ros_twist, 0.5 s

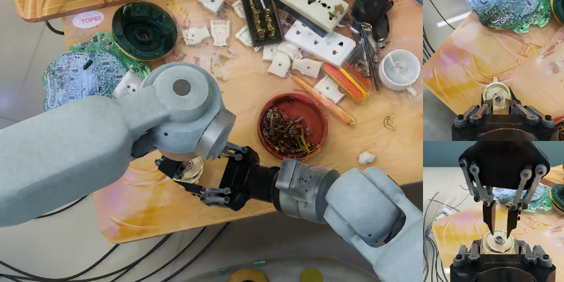R 336 46 23, 45 72 -53, 85 -53 0, 52. L 336 42 51, 1 0 -100, 67 -74 0, 22. Camera 124 53 1061, 23 -5 -97, -22 -98 0

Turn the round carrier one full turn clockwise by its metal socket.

right_twist: {linear: {x: 0.000, y: 0.000, z: 0.000}, angular: {x: 0.00, y: 0.00, z: 0.00}}
right_gripper: {position: 0.040}
left_twist: {linear: {x: -0.001, y: 0.002, z: -0.017}, angular: {x: 0.00, y: 0.00, z: 0.00}}
left_gripper: {position: 0.022}
